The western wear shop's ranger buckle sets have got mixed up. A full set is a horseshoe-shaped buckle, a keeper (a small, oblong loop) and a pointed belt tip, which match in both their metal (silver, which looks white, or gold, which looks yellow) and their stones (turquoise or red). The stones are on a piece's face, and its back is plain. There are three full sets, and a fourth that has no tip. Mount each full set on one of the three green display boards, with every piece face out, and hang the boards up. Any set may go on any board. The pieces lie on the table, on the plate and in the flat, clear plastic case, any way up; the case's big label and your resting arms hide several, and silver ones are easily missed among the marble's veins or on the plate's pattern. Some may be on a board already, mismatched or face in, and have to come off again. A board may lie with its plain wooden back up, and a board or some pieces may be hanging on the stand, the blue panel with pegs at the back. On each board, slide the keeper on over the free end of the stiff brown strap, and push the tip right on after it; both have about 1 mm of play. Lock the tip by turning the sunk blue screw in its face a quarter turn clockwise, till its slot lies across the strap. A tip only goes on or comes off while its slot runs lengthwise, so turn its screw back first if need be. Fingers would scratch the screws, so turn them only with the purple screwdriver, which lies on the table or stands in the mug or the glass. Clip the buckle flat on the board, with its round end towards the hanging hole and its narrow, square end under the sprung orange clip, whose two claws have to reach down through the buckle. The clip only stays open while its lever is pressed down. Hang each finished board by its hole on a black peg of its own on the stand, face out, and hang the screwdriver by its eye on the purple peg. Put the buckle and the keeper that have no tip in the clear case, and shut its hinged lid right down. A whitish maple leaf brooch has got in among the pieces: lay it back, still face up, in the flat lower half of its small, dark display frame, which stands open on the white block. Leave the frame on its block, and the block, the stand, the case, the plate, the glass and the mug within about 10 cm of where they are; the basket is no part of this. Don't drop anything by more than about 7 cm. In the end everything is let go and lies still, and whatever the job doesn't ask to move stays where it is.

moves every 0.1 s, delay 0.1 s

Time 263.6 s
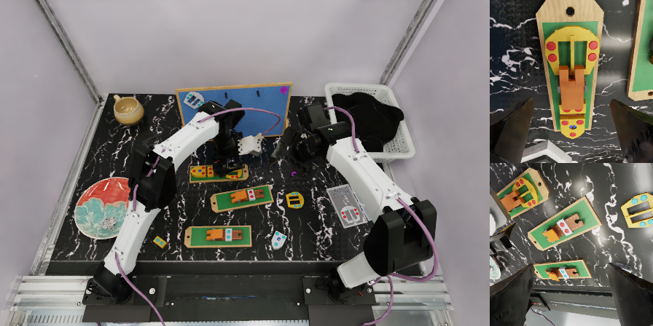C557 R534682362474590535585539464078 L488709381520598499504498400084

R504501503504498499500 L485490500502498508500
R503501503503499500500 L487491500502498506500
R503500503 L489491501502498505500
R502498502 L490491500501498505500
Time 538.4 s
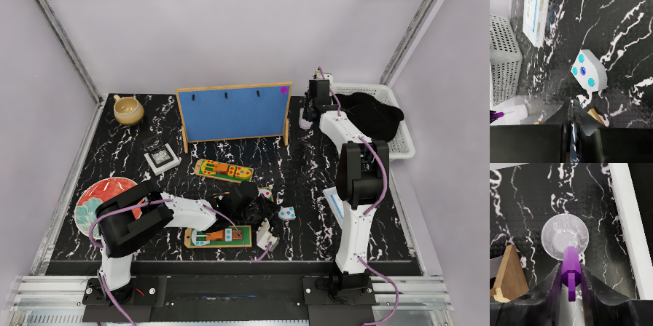C557 R569694432518559578598497480017 L535708342587549509458582461000

R496518509502502501490
R497525507
R497531505
R497533504497502500490
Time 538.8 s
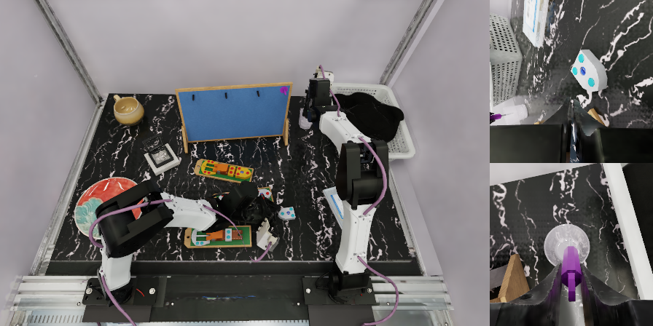C557 R569693434518556581598498479017 L535708342587549509458582461000

R497530502497502500490
R498525501497502500490
R497521501
R497520501
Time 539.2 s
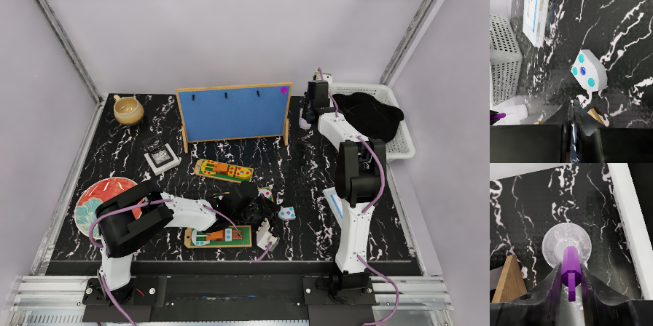C557 R569696435519557580598498479017 L535708342587549509458582461000

R497520501
R497520501
R497518500
R497513499
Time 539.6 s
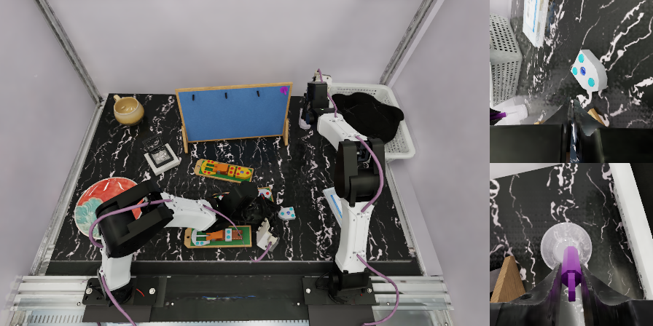C557 R570699435519557580598498478017 L535708342587549509458582461000

R498505499
R499502499
R500502499
R500502499
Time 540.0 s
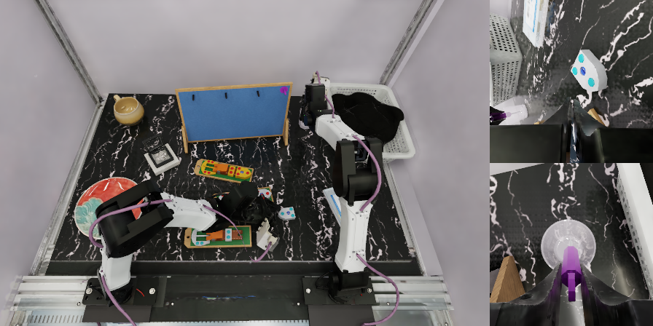C557 R569700435520557579597498477017 L535708342587549509458582461000

R500502499
R500502499
R500502499
R500502499
R500502499
R500502499
R500502499
R500502499
R500502499
R500502499
R500502499
R500502499
R500502499
R500502499500499500516
R500502499499499500516
R500502499499499500514
R500498501
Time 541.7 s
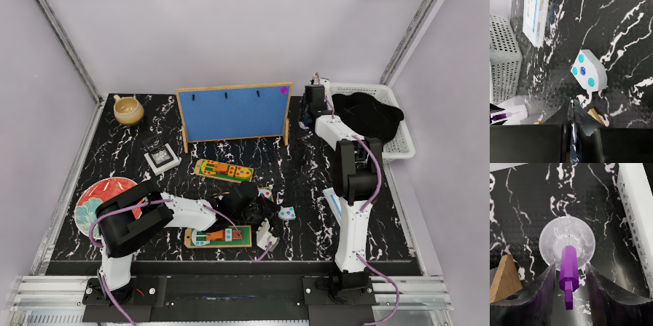C557 R569701435520558579597498477031 L535708342587549509458582461000

R500497501
R500495501
R500495501
R500495501
R501495502
R501495502
R501495502
R500495502
R500495502
R500495502
R500495502
R500495502
R500495502
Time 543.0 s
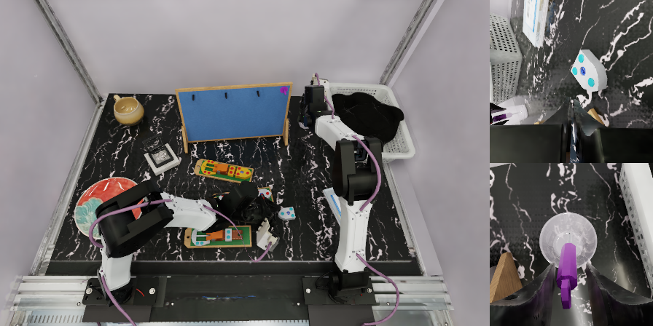C557 R569702434519559579598497478031 L535708342587549509458582461000

R500496501
R500498500
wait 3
R499494493 L486501499494500504522
R498489487499501500500 L472503498488501508522
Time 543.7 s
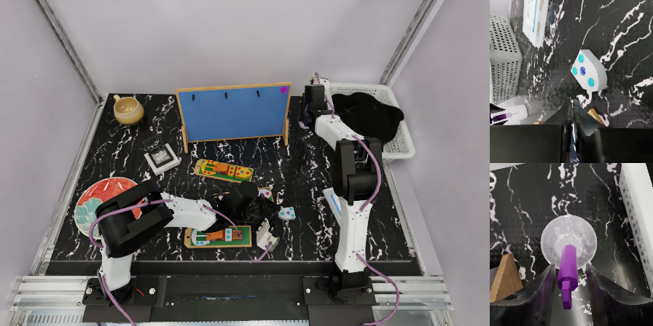C557 R569701435519558579598498478031 L535708342587549509458581460001

R494481473496501502500 L447497501480499509519
R490472461495501503500 L429485504475496508500
R476480442490505513500 L417477501471493504500
R464493428485510522500 L414478493467492502500
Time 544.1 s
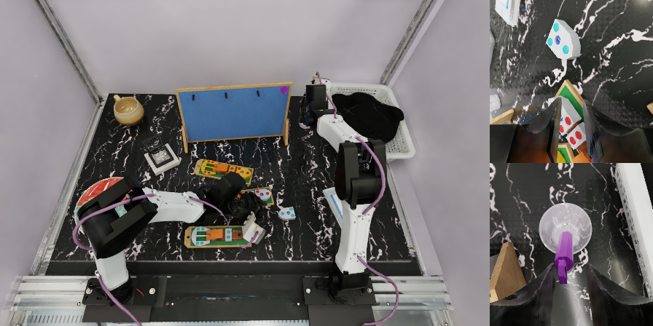C557 R568697429519561577598498478031 L520709345582557504453570446022

R458514417479517530534 L412490477462492500500
R458530410474522533534 L412498465458491498500
R462536404471527533524 L416498452455488493500
R466533400470531532500 L421492445454486488500
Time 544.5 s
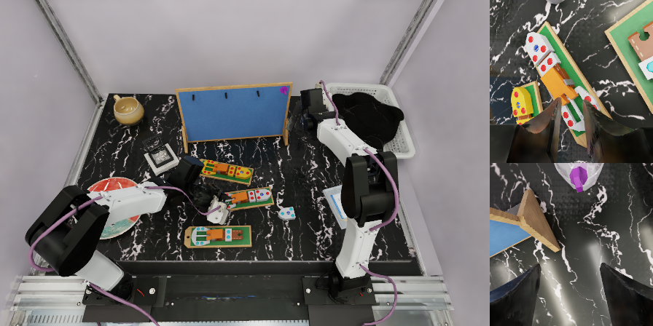C557 R556697408510575565593517466064 L491706344582557498464550421022

R470525398470535529500 L434493443457483482500
R473519398469538526500 L445496445460482478500
R479516397468542521500 L461508449465483480500
R483516395466544518500 L472514456471485483500
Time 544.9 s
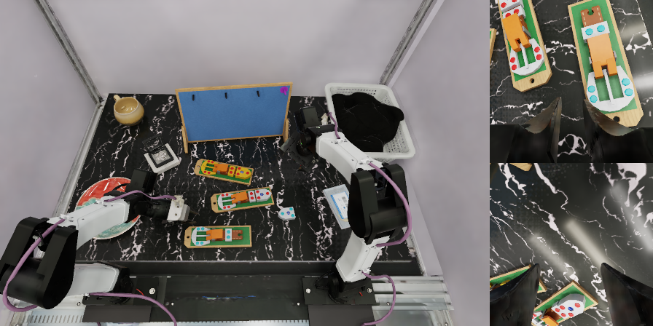C557 R547704380503591541572527436065 L468708332589545500490520402022

R490516395466546513500 L488507470481492488500
R494514397466547509500 L498498482490497491500
R498512418472541505500 L504491493496500493500
R501510438478535502500 L504491494497500494500
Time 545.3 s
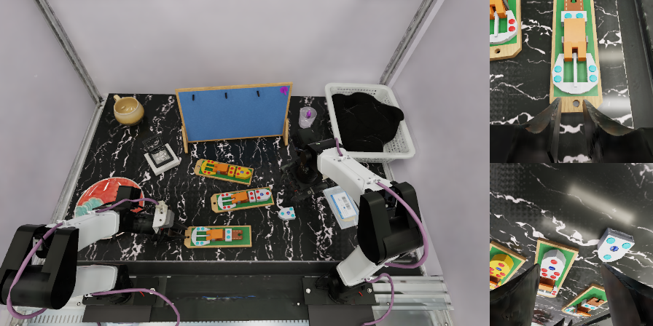C557 R543706353499599515539514409065 L462713324593538502502502400022

R503509460485524500500 L503492495497500495500
R504508472489515498500 L503492496498501495500
R504507479491509498500 L502493497499501496500
R504507481492505498500 L501495498499500497500
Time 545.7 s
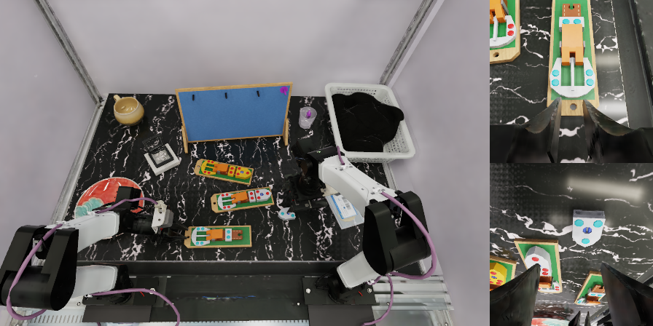C557 R542707346498600506519507402065 L463711323594535502502501400022

R505507481492504498500 L500497499
R505507481492503497500
R505506483493502497500
R503504488496501498500
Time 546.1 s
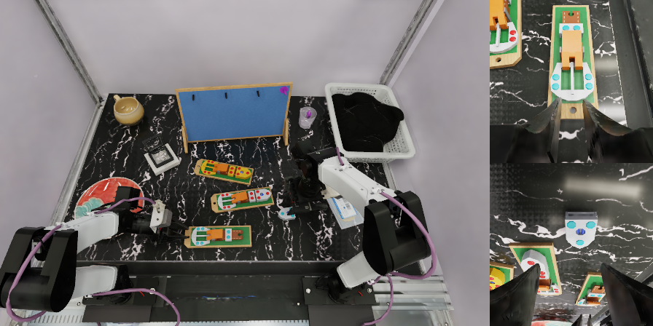C557 R542708343499600503516503401065 L463710323595532502502501400022

R502502493
R501501497
hold
hold
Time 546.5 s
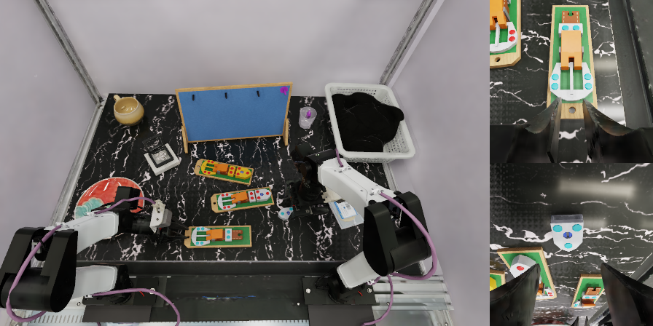C557 R543709340500600499515499401065 L463710323595532502502500400022

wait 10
R498510506502500501500
R497519510503500501500
R498527506501500501500
R500530501498500500500
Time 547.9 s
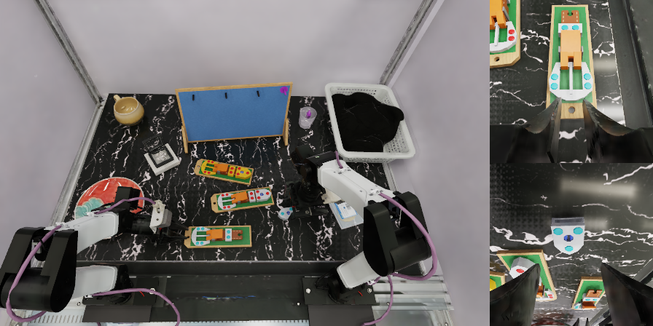C557 R543711341500600501515501401065 L463710322595532502502500400022

R500524499
R500515500
R499507503
R499505503
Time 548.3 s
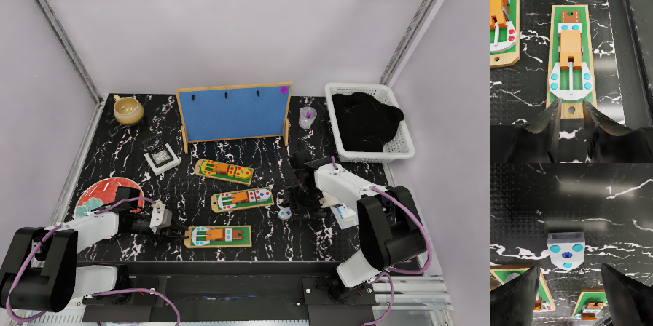C557 R543716340500600500515500401065 L463710322595532502502500400022

R500505501
R500505500
R500504500
R500502500
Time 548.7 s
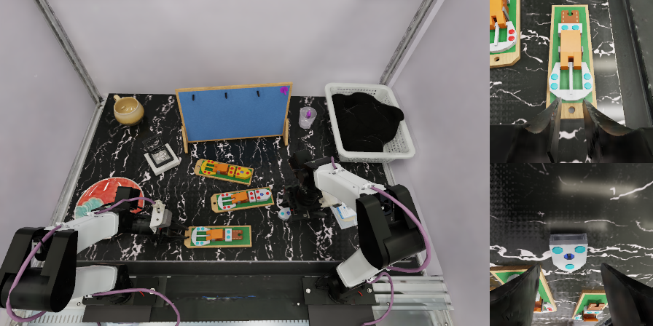C557 R543717340500600499515499401065 L463710322595532502502500400022

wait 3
R500500502
R499500502
R499502503501500500500
R499503503
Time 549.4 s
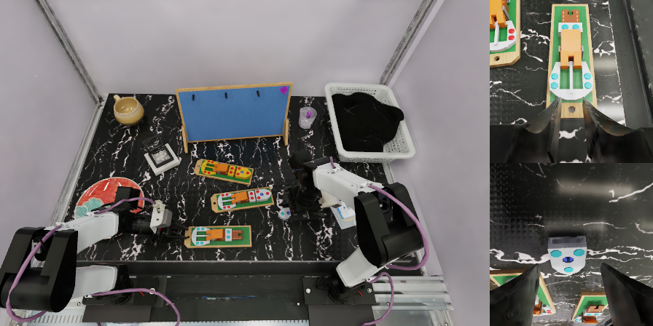C557 R543718340501600498515498401065 L463710322595533502502500400022

R499504503
R500505502
R500506501501500500500
R500507500
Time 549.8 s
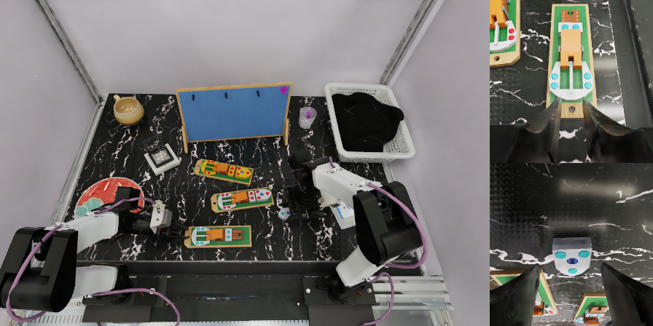C557 R543719341500600500515500401065 L463710322595533502502500400022

R501509498
R501511496
R502511495
R502509495498500499500
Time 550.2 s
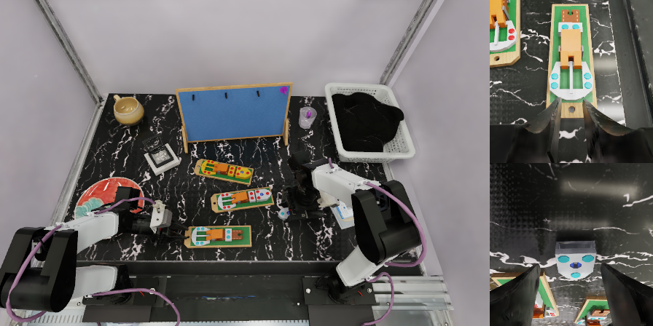C557 R543720342500600501515501401065 L463710322595533502502500400022

R502507495
R502505496
R502503496
R501503496
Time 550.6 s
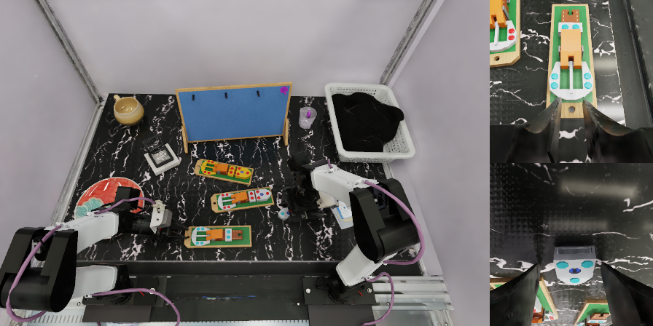C557 R543722342500600500515500401065 L463710322595533502502500400022

R501503496
R501503496
R501502496
R501501498
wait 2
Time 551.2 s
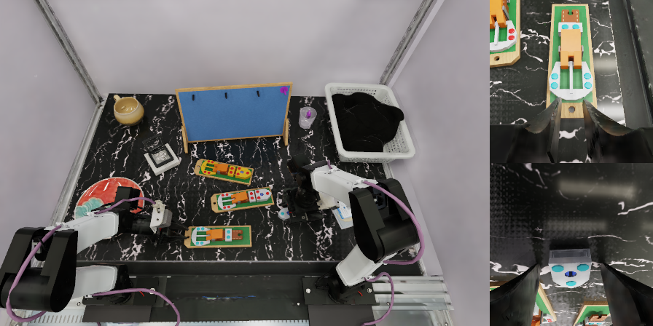C557 R543722341501600499515499401065 L463710322595533502502500400022

hold
R500500500501500500461
R500500500501500500461
R500500500500500500473
R500499500500500500489
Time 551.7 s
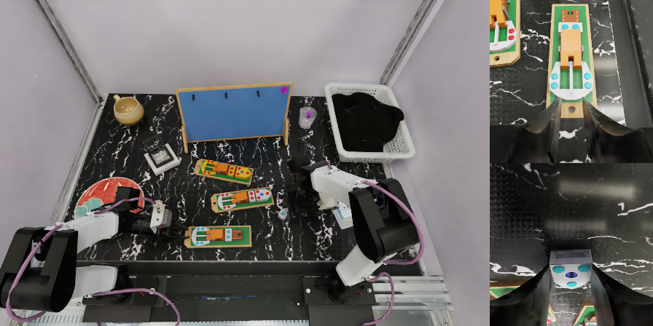C557 R543723341501600499515499401038 L463710322595533502502500400022

R500499500500500500489
R500499501501500500489
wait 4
R501492497499500499490
R502484493497500499490 L500500501
R499476493498494499490
R495468495500488500490
R487471496502473501490
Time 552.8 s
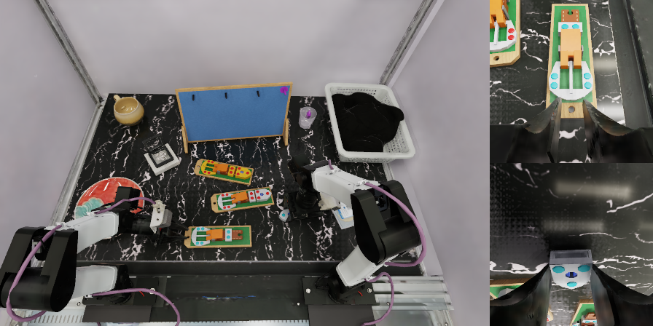C557 R543720339501600497516497401038 L463710322595533502502500400022

R483477492502461501490
R482486486501452500490
R484491484500447500490
R486493484500444500490
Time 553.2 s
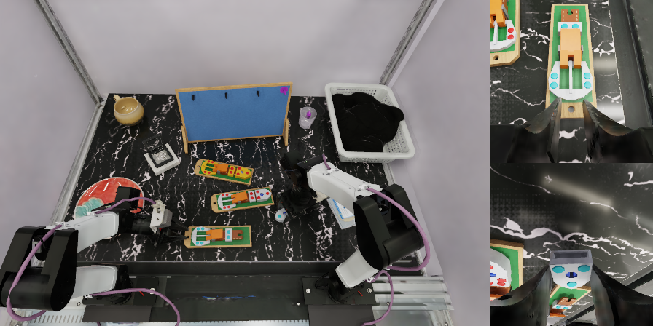C557 R538715337500600500549500413038 L463711322595533502502500400022

R487494485500441499490
R488495486500439499490
R489496486500438499490
R491497489500438499490
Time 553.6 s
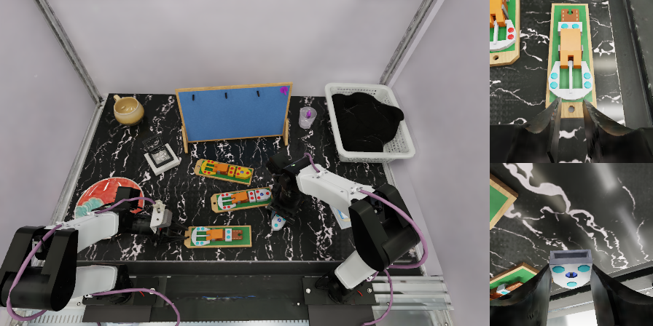C557 R533714331500600501588501452038 L463711322595533502502499400022

R492497490500438499490
R491497493500438499490
R491497495500438499490
R491496497500438499490
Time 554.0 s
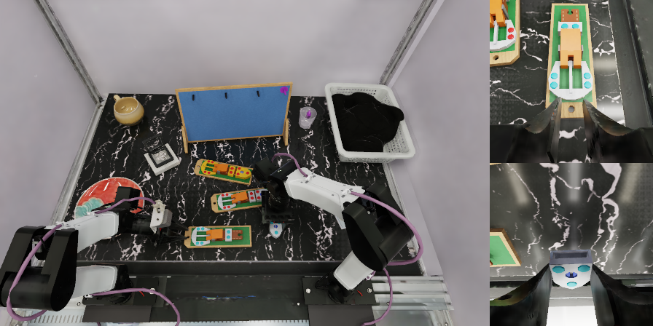C557 R530714327500600501600500510038 L463711322595533502502499400022

R490496498500438499490
R489496499500438499490
R488497501500439499490
R486497502500441499490
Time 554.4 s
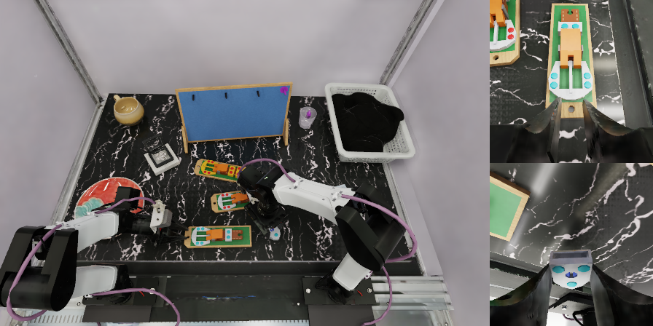C557 R526714324500600501577500564038 L463711322595533502502499400022

R485498504500444499490
R484498504501449499490
R483499505501454500490
R482502506501460500490
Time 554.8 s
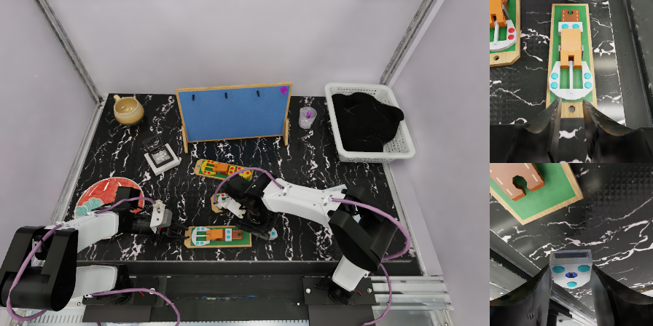C557 R522714323500600500534500594038 L463710323595533502502500400022

R479504507502465501490
R479510507502476500490
R478514507502484501490
R480513507501492501490
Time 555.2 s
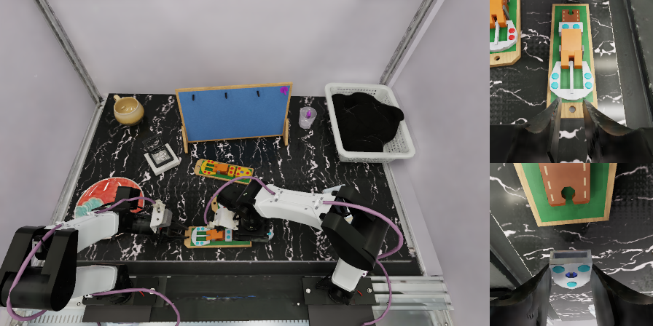C557 R519716322502600499504501600038 L463710323595533502502500400022

R482509507501496501490
R485502507502498502490
R487499507502498503490
R489498506502499502490
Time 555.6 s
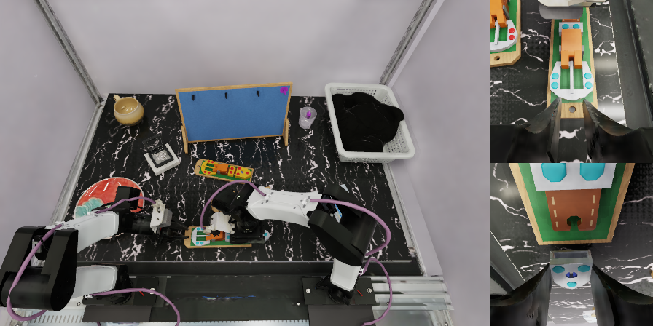C557 R517720322503600499499501600038 L463710323595533502502500400022

R490498506502499502490
R491498506
R491498506
R492498505
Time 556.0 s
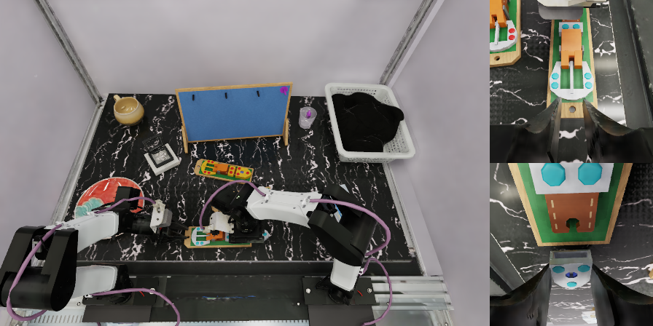C557 R516719323503600500499501600038 L463710323595533502502500400022

R495499503
R498500501
hold
hold
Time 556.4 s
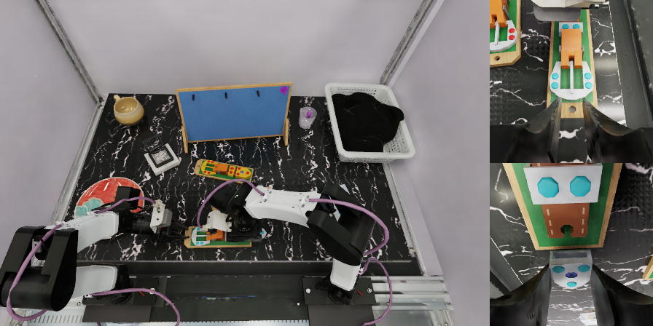C557 R514719324501600500498500600038 L463710323595533502502500400022

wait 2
R499501500 L499507503502500500500
R498502499501499501490 L499513506505500499500
R495502499 L498519504504499500500
R493502498 L498521501504499500500
R493502498 L497520495501500501500
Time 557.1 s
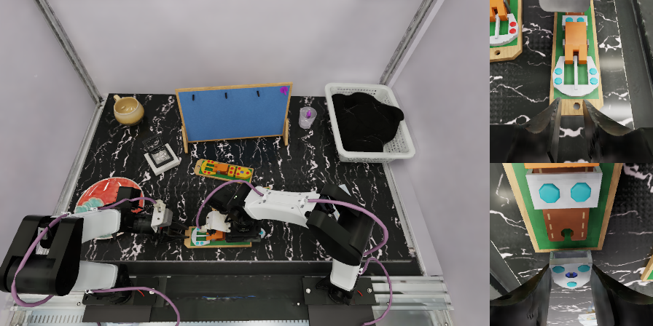C557 R513719324501600501497499600038 L463714324594533502503500400022

R492502499 L497518492499500502500
R492501500 L498512493
R493500500 L498510493
R496500500 L498510493
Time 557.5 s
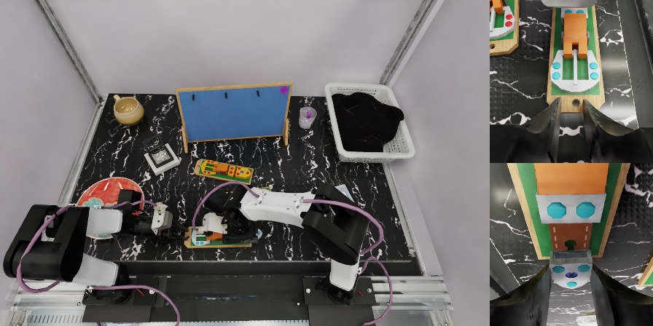C557 R511720323501600502495498600038 L463717324595532502503500400022

L498510493500500503500
L498509493499500503500
L498510493499500503500
L498509493498499503500
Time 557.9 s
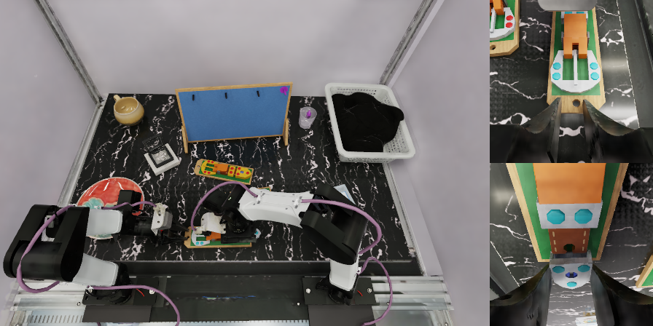C557 R510720324500600502495498600038 L463717324595531503502501400022

L498509493498499503500
L497509493498499504500
L497509493498499504500
L497510493498499504500
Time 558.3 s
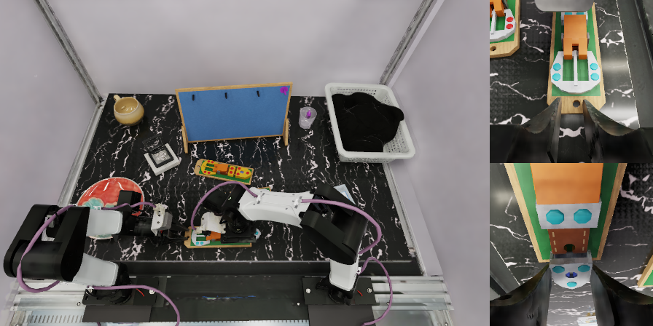C557 R510720323500600502497498600038 L463717324595530503502501400022

L497510493498499504500
R500500499 L497509493497499504500
R499500499 L497509493497499505500
R498500499 L497509493497499505500
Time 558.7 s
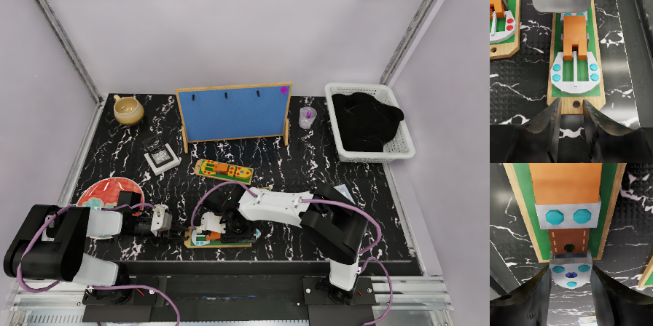C557 R510720323500600502497498600038 L463717324595530503502503400022

R496499499 L497509494497499505500
R494499499 L497509494496499505500
R493499498 L497508495497499504500
R492499498 L497508495497499504500
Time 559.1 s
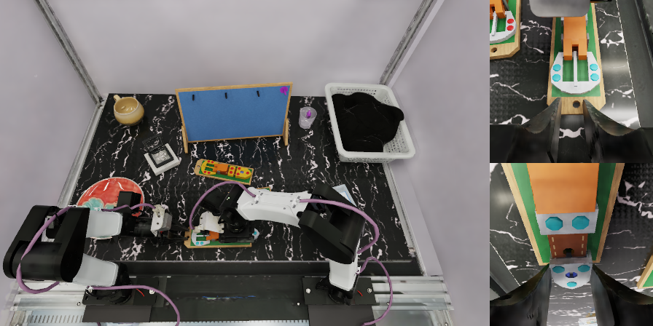C557 R508720324500600502497498600038 L463717324595530503503503400022

R494499498 L497508495497499504500
R492499499 L497508495497500504500
R491500499499500502490 L497508495497500504500
R491500499 L497508495497500504500
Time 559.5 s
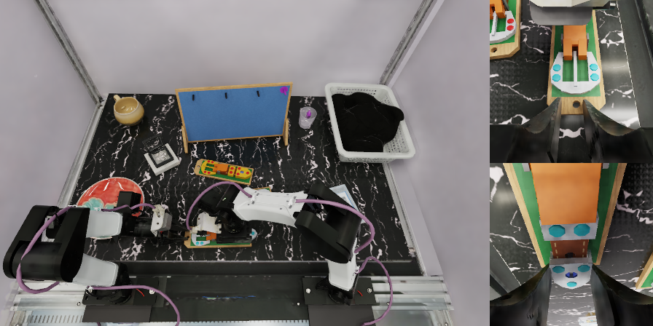C557 R507720323501600502497498600038 L463717324595530503503503400022

R491500499 L497508495497500504500
R489499499 L497508495497500504500
R488499499 L497508495497500504500
R488499499 L497508494497500504500
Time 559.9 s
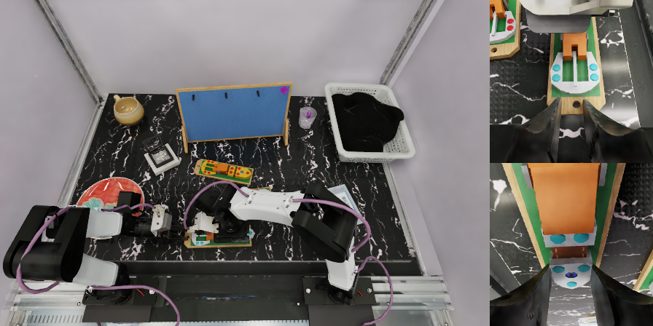C557 R505720324501600502498498600038 L463717324595530503503503400022

R489499499 L497508495497500504500
R490499498499500502490 L497508495497500504500
R491499499 L497508495497499504500
R492499499 L497508495497499504500
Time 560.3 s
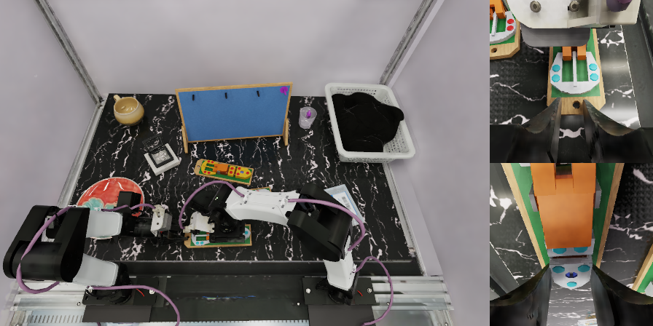C557 R502720324500600502498498600038 L463716324595530503502503400022

R494499499 L497509494496499504500
R495499498 L497508495497500504500
R495499498 L497508495497500504500
R494499498 L497508495497499504500
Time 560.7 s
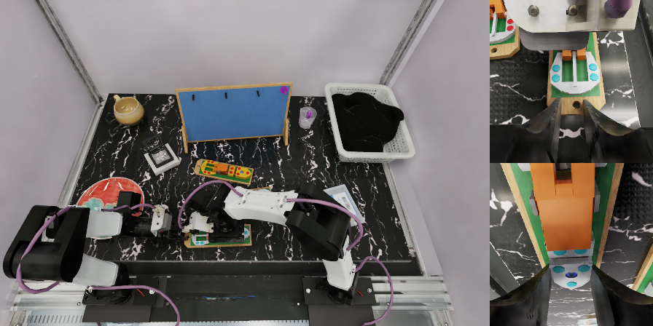C557 R501720324501600502498498600038 L463717324595530503502503400022

R494499498 L497508494496499504500
R495499499 L497508495496499504500
R495499499 L497508495497500504500
R495499499 L497508495497500504500
R495499499 L497508495497499504500
R495499499 L497508495496499504500
R495500499 L497508495496499504500
R495500499 L497508495497500504500
R495500500 L497508495497500504500
R495500500 L497508495497499504500
R495500500 L497508495496499504500
R495500500 L497508495496499504500
R495500501 L497508495497500504500
R495500501 L497508495497500504500
R496500501 L497508495497499504500
R496500501 L497508495497499504500
R499500501500500501517 L497508495497499504500
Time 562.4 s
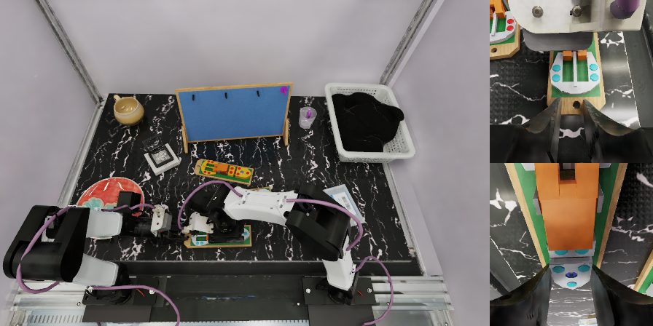C557 R501720323501600501498499600038 L463717324595530503502503400022

R502500501499501499517 L497508495497500504500
R503500501500501499515 L497508495497500504500
R515502501500501494500 L497508495497499504500
R524505499500501491500 L497508495497499504500
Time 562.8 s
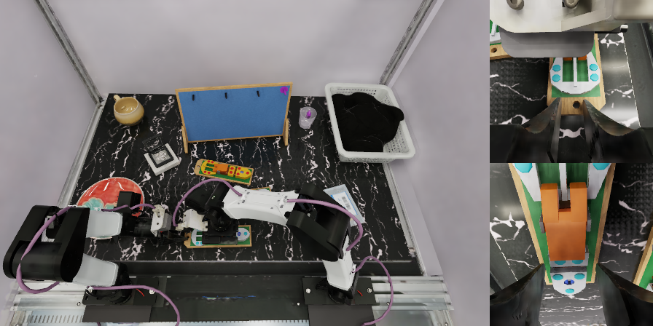C557 R495719324492600501498499600054 L463717324595530503503503400022

R526505499500501490500 L497508495497499504500
R527505499500501489500 L497509495497500504500
R528505498500501489500 L497509495497500504500
R528505498500501489500 L497508495497500504500
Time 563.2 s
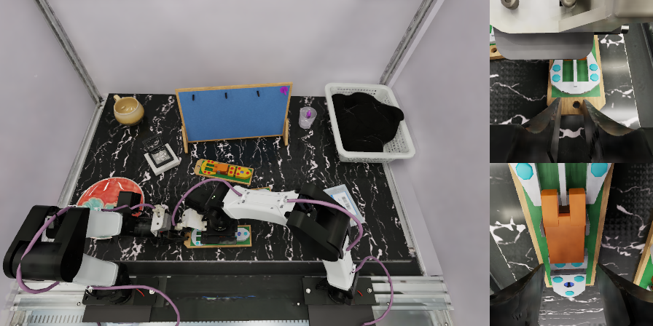C557 R494719324491600501498499600054 L463717324595530503502503400022

R526504498500501489500 L497508495496499504500
R520502499500500492500 L497508495497499504500
R512500500500500495500 L497508495496499504500
R506500500 L497508495497500505500
